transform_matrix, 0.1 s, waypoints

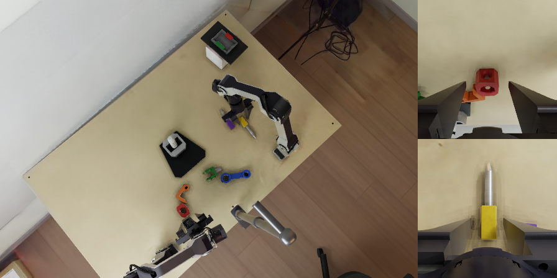R 217 -288 25, -51 3 -86, 8 100 -1, 44. L 47 174 50, 50 -5 -86, 11 99 0, 63. Camera 44 72 1495, 14 -13 -98, -66 -75 0
right matrix: -0.858 0.083 -0.508 0.217 0.076 0.996 0.035 -0.288 0.509 -0.009 -0.861 0.025; gripper: 0.044
left matrix: -0.857 0.107 0.504 0.047 0.094 0.994 -0.051 0.174 -0.506 0.004 -0.862 0.050; gripper: 0.063

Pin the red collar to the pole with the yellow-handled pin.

right matrix: -0.857 0.090 -0.508 0.214 0.081 0.996 0.041 -0.286 0.510 -0.006 -0.860 0.016; gripper: 0.045
left matrix: -0.855 0.112 0.507 0.048 0.097 0.994 -0.056 0.173 -0.510 0.001 -0.860 0.050; gripper: 0.064
